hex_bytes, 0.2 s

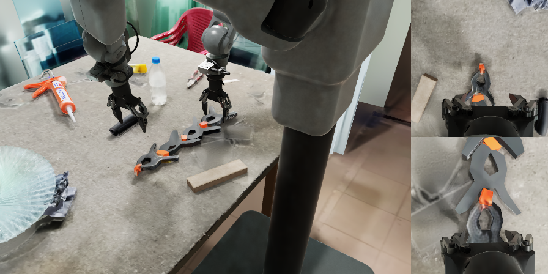R 36 755 1194, 0 100 0, -83 0 56, 82. L -213 609 915, 10 98 15, -84 0 54, 89. Camera 772, 0 58 82, 100 0 0

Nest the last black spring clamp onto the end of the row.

8018046C27F77FE7F900C80080080080080080000B
